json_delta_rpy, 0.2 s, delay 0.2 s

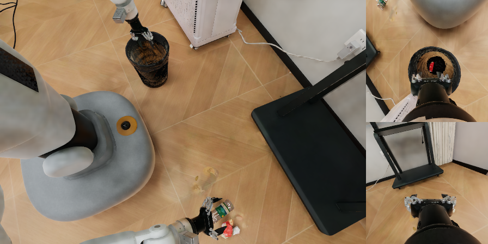R 414 -506 266, 82 -16 -55, -31 -93 -19, 101. L 445 363 277, 17 -19 -97, -73 64 -25, 65. Camera 309 -348 1049, 15 30 -94, 90 -44 0

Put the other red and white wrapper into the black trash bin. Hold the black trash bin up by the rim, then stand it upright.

{"right": {"position": {"x": -7.0, "y": -23.2, "z": -45.0}, "rotation": {"roll": 1.8, "pitch": 5.2, "yaw": -0.9}}, "left": {"position": {"x": -36.5, "y": 23.6, "z": 12.7}, "rotation": {"roll": -3.3, "pitch": 2.4, "yaw": 3.9}, "grip": 0.59}}
